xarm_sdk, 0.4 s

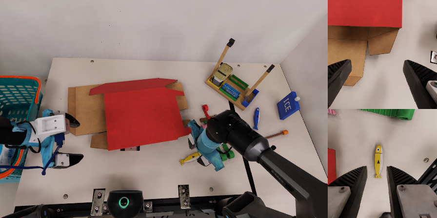R 179 -192 64, 1 2 -100, -90 -43 -1, 35. L 221 200 89, 16 -59 -79, -98 -19 -5, 92. Camera 2 -1 711, 47 -12 -88, -5 -99 10
right.set_servo_cartesian([179.3, -192.5, 63.9, -179.2, 0.9, -64.7])
right.set_gripper_position(321)
left.set_servo_cartesian([220.7, 199.6, 89.2, -176.6, -37.4, -80.9])
left.set_gripper_position(844)

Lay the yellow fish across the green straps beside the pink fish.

right.set_servo_cartesian([178.7, -185.4, 66.2, -180.2, -0.1, -70.0])
right.set_gripper_position(316)
left.set_servo_cartesian([220.6, 199.6, 89.2, -176.6, -37.3, -80.9])
left.set_gripper_position(848)
